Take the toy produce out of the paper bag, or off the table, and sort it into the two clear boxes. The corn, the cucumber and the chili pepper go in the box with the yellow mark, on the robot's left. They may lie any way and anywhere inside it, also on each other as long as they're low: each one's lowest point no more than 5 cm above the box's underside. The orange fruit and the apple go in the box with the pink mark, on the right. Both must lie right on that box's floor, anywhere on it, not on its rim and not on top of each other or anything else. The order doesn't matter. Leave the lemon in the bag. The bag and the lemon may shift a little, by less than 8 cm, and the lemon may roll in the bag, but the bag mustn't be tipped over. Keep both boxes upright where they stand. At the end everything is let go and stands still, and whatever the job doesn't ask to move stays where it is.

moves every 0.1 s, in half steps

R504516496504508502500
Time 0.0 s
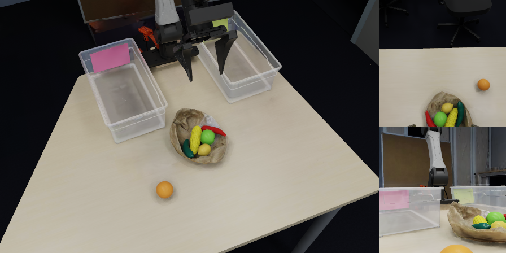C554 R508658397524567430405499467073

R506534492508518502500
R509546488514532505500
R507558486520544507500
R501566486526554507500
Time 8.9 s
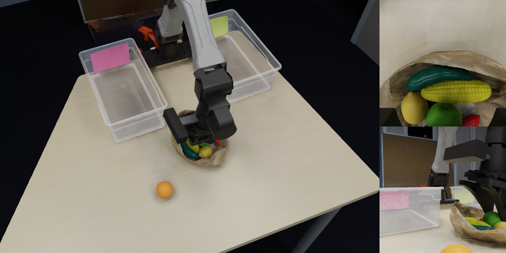C554 R512716394480598501457490590035

R500502506
R500502504
hold
hold
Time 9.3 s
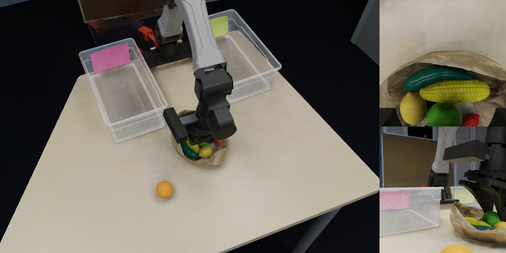C554 R512716394480598502457490590035

hold
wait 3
R498480500500496500490
R496458500
R492422502498482498490
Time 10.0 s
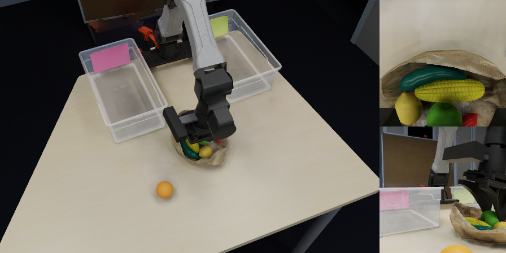C554 R512715396479598505457486589035

R488388495494468496490
R480368491488454493490
R468366494488448493490
R447384509492444494490
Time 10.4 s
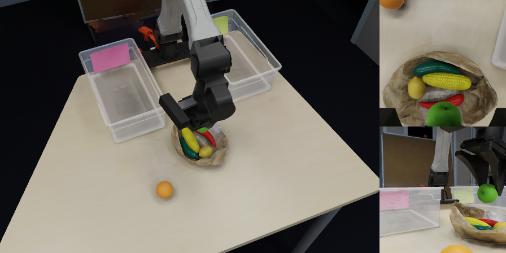C554 R509698396482598497442492581035

R435400520496440496490
R424420528498440496490
R422434532498438496490
R440454527498450496490
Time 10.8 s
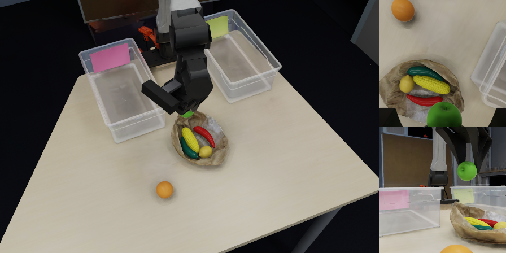C554 R497686400484598491425494566035

R440470533500448498490
R436480534500446496490
R444484529500454496490
R437486524496454496490
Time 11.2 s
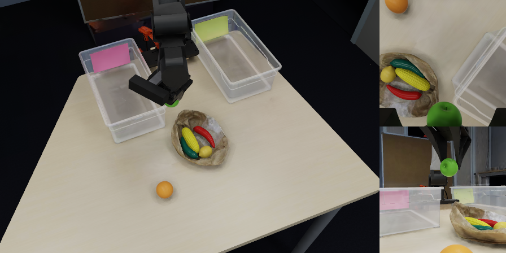C554 R487684406488599492414493550035

R435488522492448496490
R445494519492454496490
R441502515490452495490
R439510511488448493490
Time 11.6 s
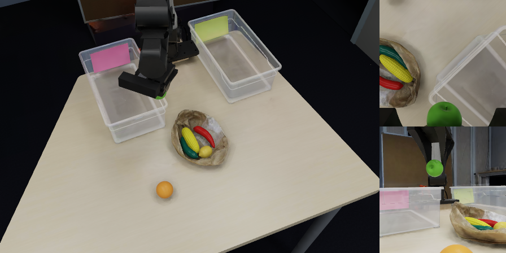C554 R478684413492599493406495534035

R448512507488454495490
R442516507486452495490
R440520507484446495490
R448518501484454495490
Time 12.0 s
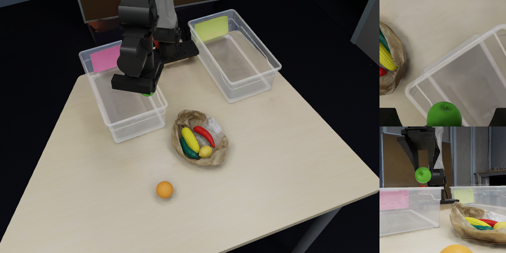C554 R469687420497600493401499517035

R446528503486450497490
R444536499484446497490
R450532497484454497490
R450540495484452499490
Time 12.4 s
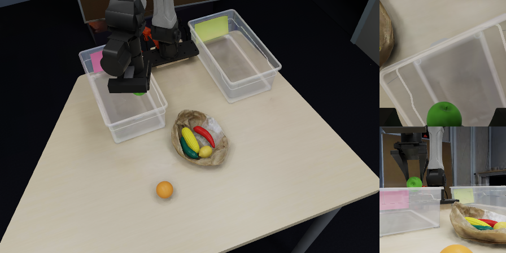C554 R462694425503600494400503499035

R451548489482448499490
R455562489484446499490
R457562486484450501490
R467546474484460501490
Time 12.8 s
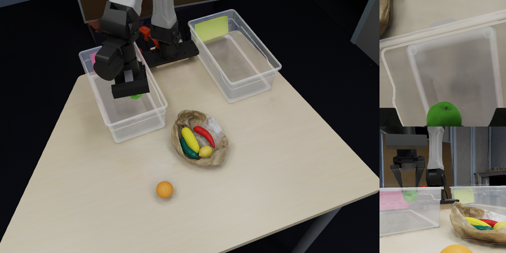C554 R457702429507600494402506479035

R472544468486468503490
R476542469488474503490
R478544473490480501490
R481540477490484501490
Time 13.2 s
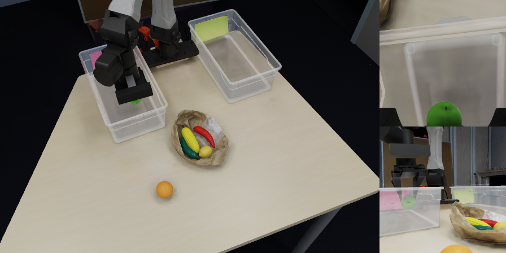C554 R456708428509599494405506469035

R481534475490488501490
R483530475490490503490
R483528475490492501490
R485528477490492501490
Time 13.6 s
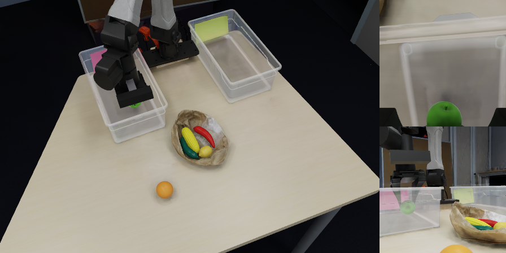C554 R455711428509599493406506467035

R485528479492494502490
R487522479492494502490
R487518479492494502490
R487516479492494504490
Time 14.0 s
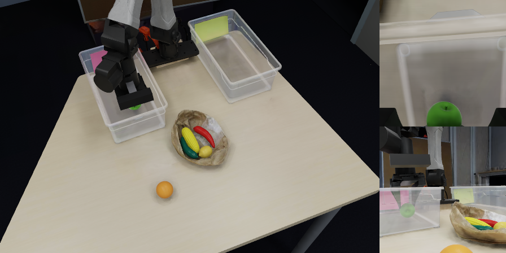C554 R455713427509599492406506466035

R487514481494494502523
R487512483494496502523
R489510483494496502523
R487510483494496502500
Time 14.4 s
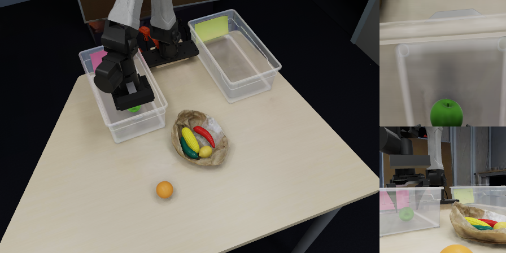C554 R455714427509599492406506466059

R489510483494496502500
R491508485494496502500
R493504488496496502500
R496502494
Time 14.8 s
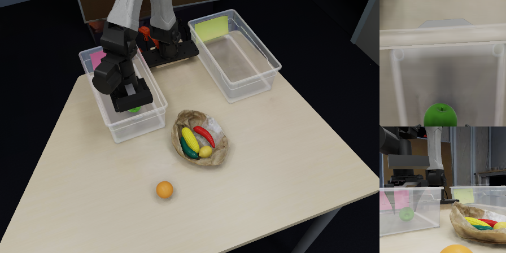C554 R454715425508599490407504464058

hold
hold
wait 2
R500478502
R500458502
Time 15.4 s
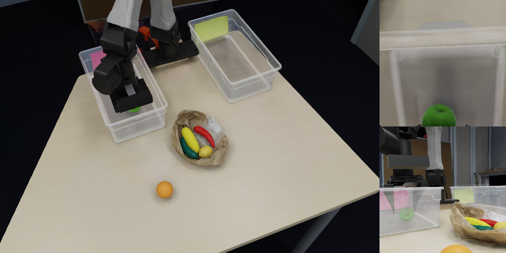C554 R453715425508599490407504464058

R504420494
R505384482
R516364461496502502500
R529364452496504502500
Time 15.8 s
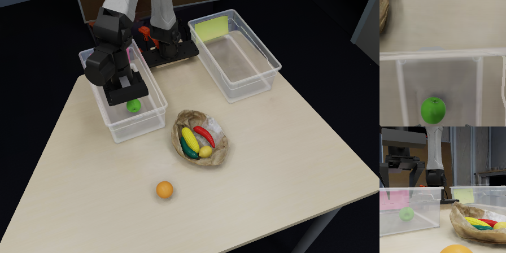C554 R452701419507599486407501463058

R545392452
R551420457504508498500
R546446465510510497500
R544466458512512497505
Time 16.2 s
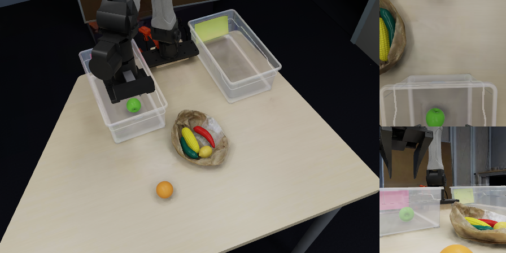C554 R458689407507598482407500462059

R543474448510512499505
R541476444506512500500
R541484440504512502500
R540494438504512504500
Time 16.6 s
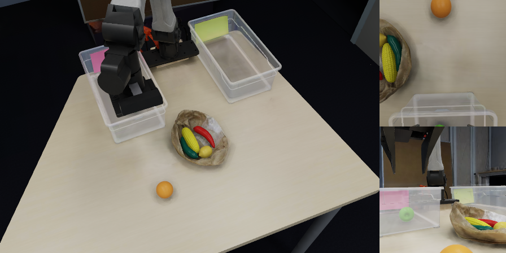C554 R464687396509598483407502464063

R535500440504512504500
R534508438504512506500
R532512434502512506500
R530512438500512508500
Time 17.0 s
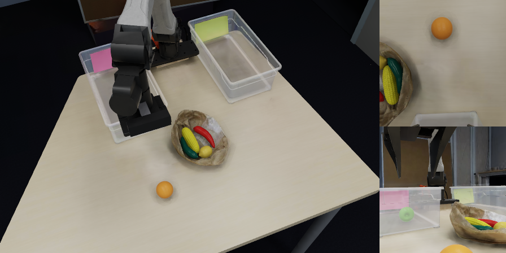C554 R469691385508598484406502466063

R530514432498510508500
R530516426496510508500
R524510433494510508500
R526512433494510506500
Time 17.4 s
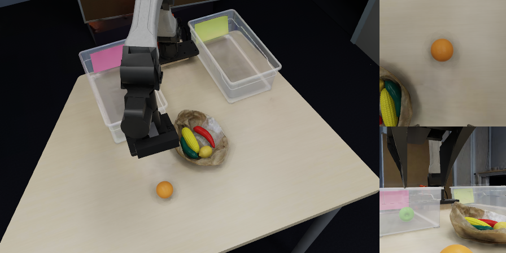C554 R473695375507598484405502468063

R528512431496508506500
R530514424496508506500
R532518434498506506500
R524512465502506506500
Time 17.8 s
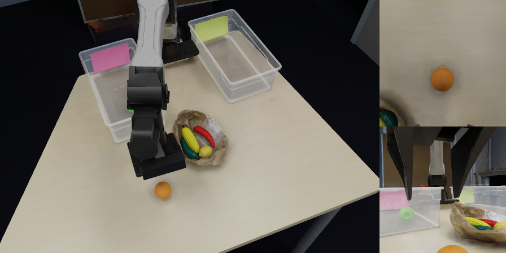C554 R477700363507598480405500468063

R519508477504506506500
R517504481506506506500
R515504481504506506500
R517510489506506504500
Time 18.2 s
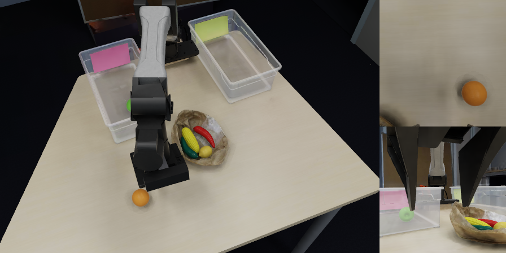C554 R479702358507597479405500469063

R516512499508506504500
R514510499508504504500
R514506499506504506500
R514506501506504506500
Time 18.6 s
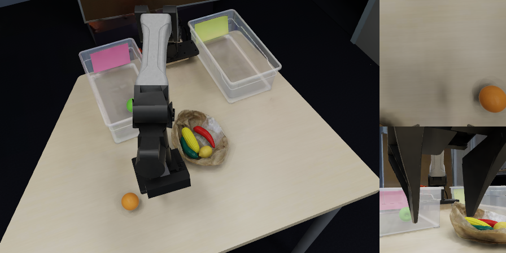C554 R480704356507598480405500469063

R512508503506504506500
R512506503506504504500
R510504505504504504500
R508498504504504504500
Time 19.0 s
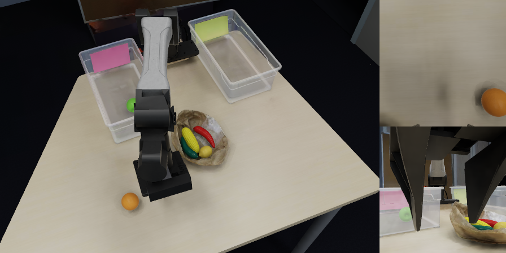C554 R480706356507598480405500469063

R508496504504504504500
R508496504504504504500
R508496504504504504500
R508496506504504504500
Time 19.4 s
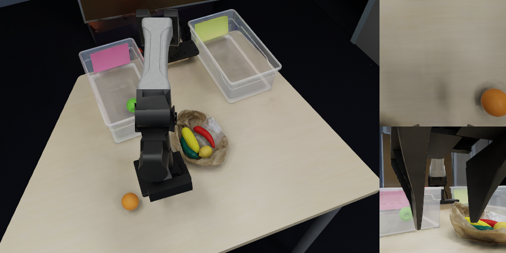C554 R481705355506598480405499470063

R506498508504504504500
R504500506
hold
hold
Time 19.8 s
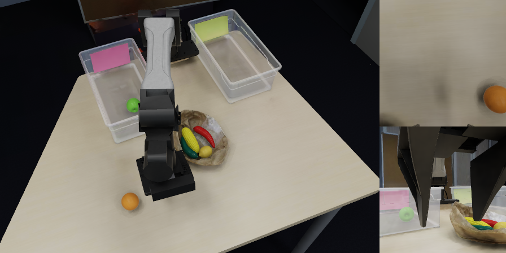C554 R481705356504598482404498471063

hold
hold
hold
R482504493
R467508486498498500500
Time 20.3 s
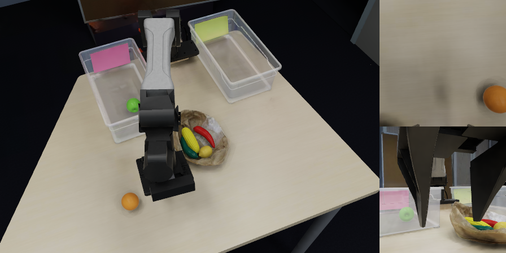C554 R481705356504598482404498471063

R441510479492498500500
R419510477490496501500
R406512471486496501500
R408516463482494501500
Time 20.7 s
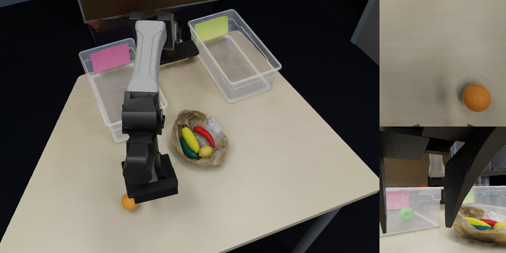C554 R471706354502598479404496474063

R428526456482492501500
R448536455482490501500
R470532462486488499500
R482532465486490499500
